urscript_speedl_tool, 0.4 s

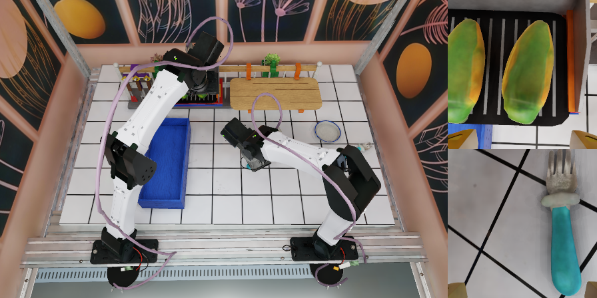R 100 857 464, 15 87 47, 46 36 -81, 67. L -73 688 602, 0 83 56, 100 -2 3, 48. Camera 945, 0 88 48, 100 0 0

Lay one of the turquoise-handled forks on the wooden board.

speedl(in_tool([-0.029, 0.002, 0.000, -0.33, -0.09, -0.22]), a=5) # right
rq_move(72) # right
speedl(in_tool([0.001, 0.000, -0.002, 0.00, 0.00, 0.00]), a=5) # left
rq_move(121) # left
